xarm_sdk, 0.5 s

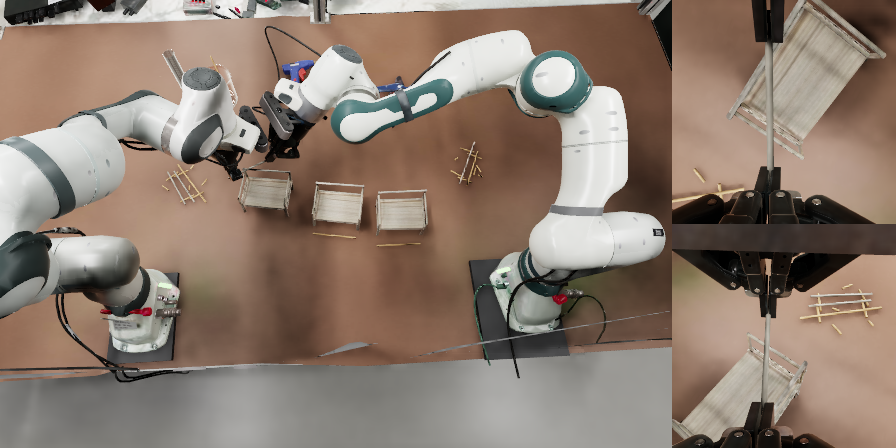R 325 159 172, -27 59 -76, 90 44 2, 3. L 278 259 172, -7 7 -100, -90 -44 4, 3. Camera -224 12 1145, 34 -2 -94, -5 -100 0
right.set_servo_cartesian([325.2, 159.4, 172.3, 178.2, -40.3, 117.4])
right.set_gripper_position(34)
left.set_servo_cartesian([277.6, 259.2, 172.3, 177.8, 5.2, -64.0])
left.set_gripper_position(33)

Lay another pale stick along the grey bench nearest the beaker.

right.set_servo_cartesian([237.4, 144.6, 169.6, 179.8, -40.0, 92.9])
right.set_gripper_position(0)
left.set_servo_cartesian([231.4, 254.4, 170.0, 176.5, 5.1, -88.5])
left.set_gripper_position(0)
